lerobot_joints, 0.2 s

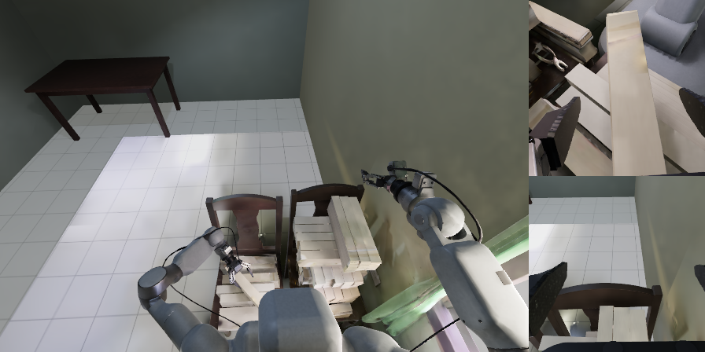R joints -36 -59 27 105 153 -35 7, 498 -350 889, 90 0 -44, 0 -100 -1, 100. L joints -7 -42 65 -76 -35 -29 86, 339 153 249, -53 -50 -68, -68 73 -1, 78. Camera -47 55 1485, 67 -1 -74, -4 -100 -2
{"right_j1.pos": -36.3, "right_j2.pos": -58.6, "right_j3.pos": 27.4, "right_j4.pos": 105.1, "right_j5.pos": 153.4, "right_j6.pos": -34.5, "right_j7.pos": 6.9, "right_grip.pos": 100, "left_j1.pos": -7.4, "left_j2.pos": -42.2, "left_j3.pos": 65.1, "left_j4.pos": -75.9, "left_j5.pos": -34.7, "left_j6.pos": -29.0, "left_j7.pos": 85.9, "left_grip.pos": 78}

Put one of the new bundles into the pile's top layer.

{"right_j1.pos": -36.3, "right_j2.pos": -58.6, "right_j3.pos": 27.4, "right_j4.pos": 105.1, "right_j5.pos": 153.4, "right_j6.pos": -34.5, "right_j7.pos": 6.9, "right_grip.pos": 100, "left_j1.pos": -5.1, "left_j2.pos": -43.2, "left_j3.pos": 66.3, "left_j4.pos": -74.8, "left_j5.pos": -30.6, "left_j6.pos": -30.2, "left_j7.pos": 82.3, "left_grip.pos": 78}
